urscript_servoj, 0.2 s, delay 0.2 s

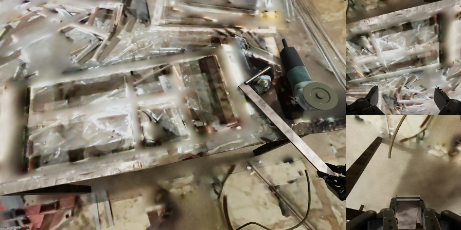R joints 30 -96 152 -144 -61 -95, 357 -399 27, 40 28 -87, -57 82 0, 35. L joints 71 -127 112 -103 -82 -14, 375 361 420, 48 1 -88, 2 100 2, 88. Camera 282 57 670, 35 2 -93, 3 -100 -1
servoj([0.5184, -1.6791, 2.6595, -2.5081, -1.0667, -1.6662]) # right
rq_move(154) # right
servoj([1.2471, -2.2104, 1.9535, -1.8040, -1.4242, -0.2458]) # left
rq_move(0) # left

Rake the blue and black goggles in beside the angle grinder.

servoj([0.5082, -1.6668, 2.6643, -2.5200, -1.0694, -1.6808]) # right
rq_move(254) # right
